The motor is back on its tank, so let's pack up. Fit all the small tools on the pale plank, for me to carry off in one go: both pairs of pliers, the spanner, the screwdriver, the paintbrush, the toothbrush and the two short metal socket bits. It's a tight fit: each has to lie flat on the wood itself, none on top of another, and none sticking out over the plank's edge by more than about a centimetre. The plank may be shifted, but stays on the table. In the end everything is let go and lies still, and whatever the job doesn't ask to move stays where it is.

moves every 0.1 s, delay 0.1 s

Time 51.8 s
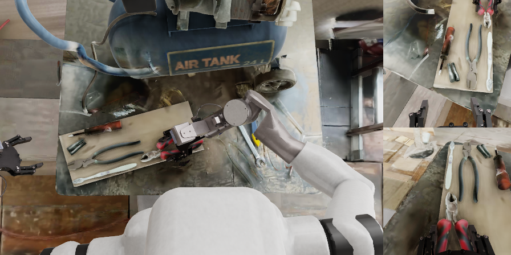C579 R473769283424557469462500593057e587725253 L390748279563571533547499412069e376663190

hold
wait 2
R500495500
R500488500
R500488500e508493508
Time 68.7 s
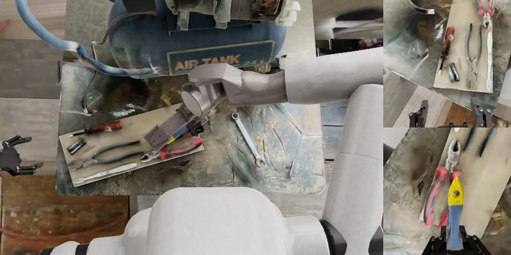C579 R489757297485598489440500580021e574661302 L390748279563571533547499412070e376663190

R487501503500508501490
R484502503500509500490
R483502503500509500490
R489501502500506501490
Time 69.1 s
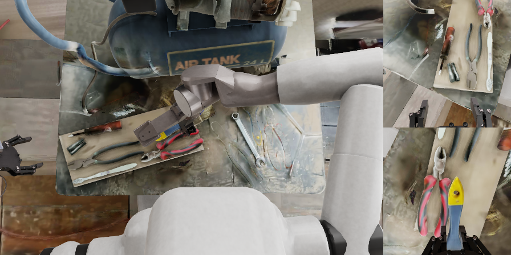C579 R484758298484598491450500587021e571664303 L390748279563571533547499412070e376663190

R490502502500506501490
R488504504500508500490
R485506503499509501490
R485506503499509501490
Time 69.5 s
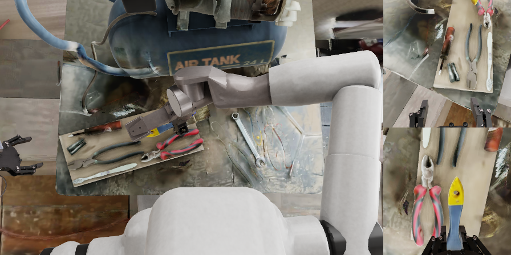C579 R480759299483598493459499591021e567668303 L390748279563571533547499412070e376663190

R490504502500506500490e491505501
R489504502500506500490e490502501
R489506505500507500490
R488508505500507501490
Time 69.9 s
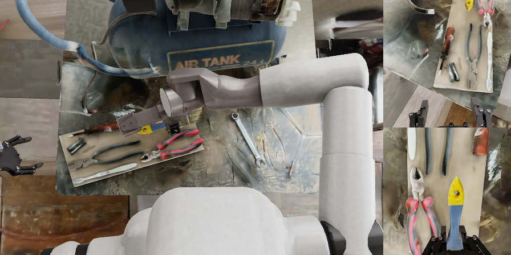C579 R475761300482598495469500595021e564672303 L390748279563571533547499412070e376663190

R487508503500508501490
R487508503499508500490
R491504501499504500490e490498501
R492505503500503501490e490491502
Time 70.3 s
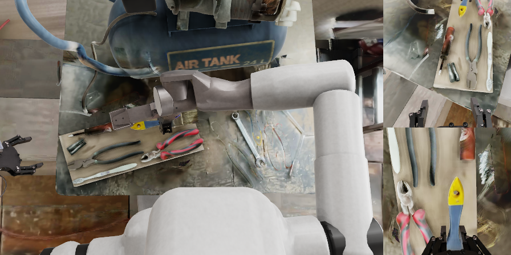C579 R471764301482598496479500598021e560677302 L390748279563571533547499412070e376663190

R493507509
R493510510500502500490
R492510509500503500490
R495507505
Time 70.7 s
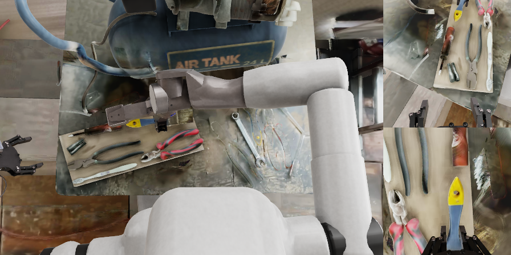C579 R468767304481598497482500598021e556675303 L390748279563571533547499412070e376663190

R496508504e491495501
R497510506e490494501
R500509507
R500507503
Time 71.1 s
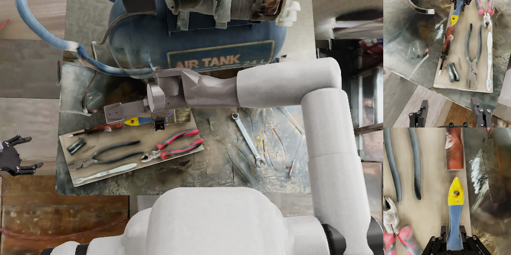C579 R466770305481598497484500599021e553675303 L390748279563571533547499412070e376663190

R499504501500500500514
R500502501500500500508
R500500501500500500506
hold
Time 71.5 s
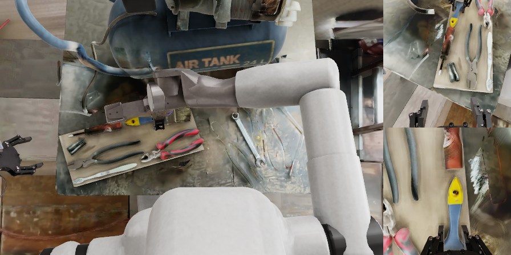C579 R466772306481598497484500599029e553676303 L390748279563571533547499412070e376663190

hold
hold
R500495500
R500489499
R499485497
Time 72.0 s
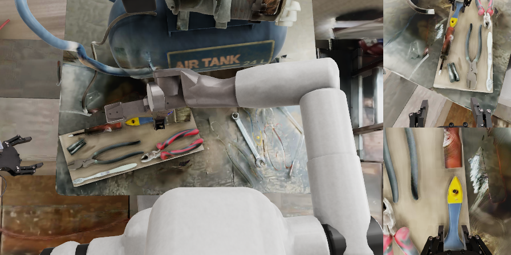C579 R466771306481598497484500599029e553675303 L390748279563571533547499412070e376663190

R501485496e502485502
R501485495e502484502
R503489498
R504489497500499500507
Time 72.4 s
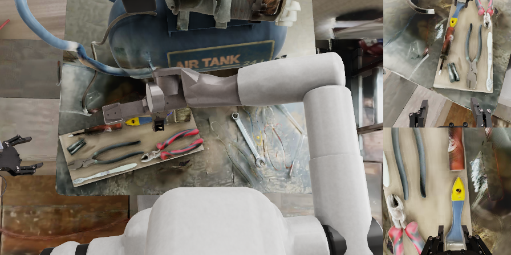C579 R466765304481598497484500599029e554670303 L390748279563571533547499412070e376663190

R505488495500498500507
R505486495
R506487494500498500500e504479501
R506486495e503476501
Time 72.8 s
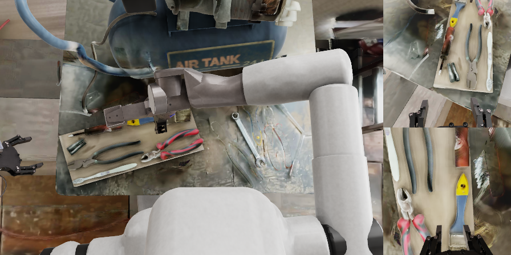C579 R468761301481598496481501598035e556667304 L390748279563571533547499412070e376663190

R508487497501498500500
R505489496501498500500
R507490497500498500500
R507488496e505480499
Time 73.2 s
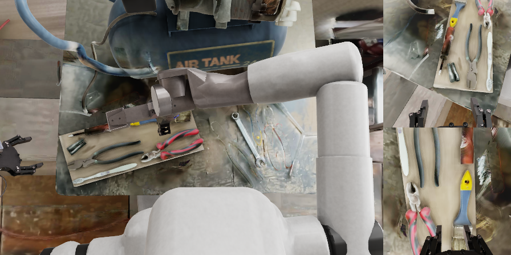C579 R471756299482598496478500598035e557660304 L390748279563571533547499412070e376663190

R509487497500498500500e506478498
R510488498501497500500
R509488498
R509488497501498500500
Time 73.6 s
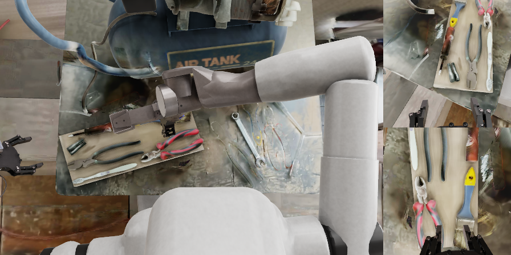C579 R474752298481598495475500597035e560653303 L390748279563571533547499412070e376663190

R509487496e505479496
R505491497e501481496
R503497502
hold
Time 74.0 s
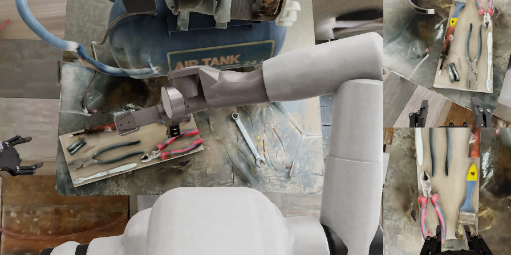C579 R477748297481598495474500597035e562648302 L390748279563571533547499412070e376663190

hold
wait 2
R499500500500499501500e500499500
R496500501500497503500e502500500
R492499503500495505500e505503500
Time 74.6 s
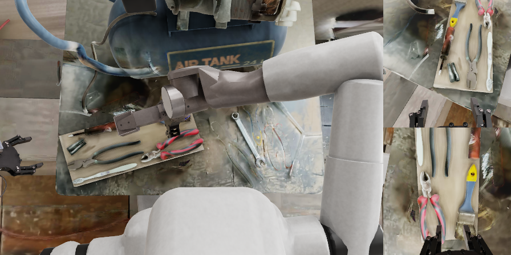C579 R476748297480598495473499596035e562648302 L390748279563571533547499412070e376663190

R489499504501494508500e508505500
R487499505501492511500e511506500
R487499502501488512500e513507500
R490499500501486512500e514509499
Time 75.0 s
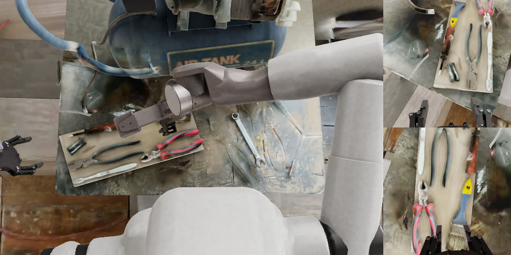C579 R471747298468595494462493592035e565649302 L390748279563571533547499412070e376663190

R493499497502483512500e516509499
R499501495502480511500e517510498
R506503490502477509500e518511498
R514506488503475507500e519512497
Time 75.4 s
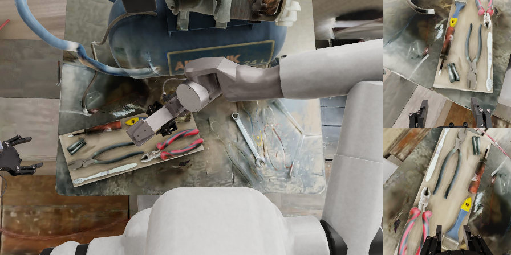C579 R468747296455588485439482577035e571653302 L390748279563571533547499412070e376663190

R522510485504473506500e519511496
R531514484504472503500e520511495
R541519484505471500500e519512494
R548521485505471498500e519511494
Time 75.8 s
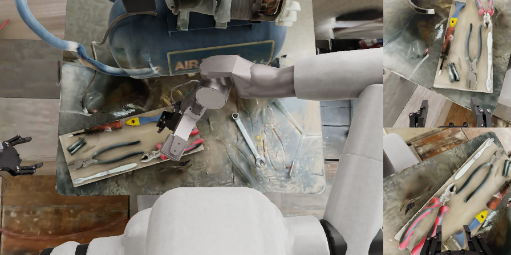C579 R478751290458587472414473544035e578657301 L390748279563571533547499412070e376663190

R556524487505470495500e518511493
R560525492506471493500e517511493
R562525497506473491500e516510493
R562523500505474490500e515509493
